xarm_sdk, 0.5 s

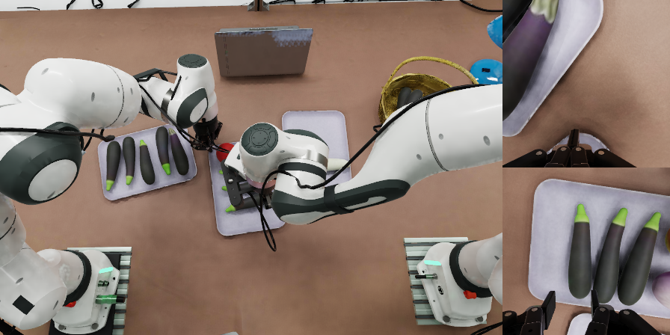R 209 10 115, -3 -4 -100, 96 27 -4, 43. L 383 176 28, -24 2 -97, 78 -60 -20, 0. Camera -28 45 1025, 32 0 -95, -2 -100 0
right.set_servo_cartesian([208.6, 9.9, 114.7, -177.9, 1.7, 105.6])
right.set_gripper_position(418)
left.set_servo_cartesian([383.2, 176.4, 27.9, -168.2, 7.6, 53.9])
left.set_gripper_position(0)

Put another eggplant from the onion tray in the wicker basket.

right.set_servo_cartesian([199.5, 56.5, 105.0, -179.8, 1.8, 102.4])
right.set_gripper_position(424)
left.set_servo_cartesian([383.0, 176.3, 21.9, -168.1, 7.5, 53.9])
left.set_gripper_position(1)
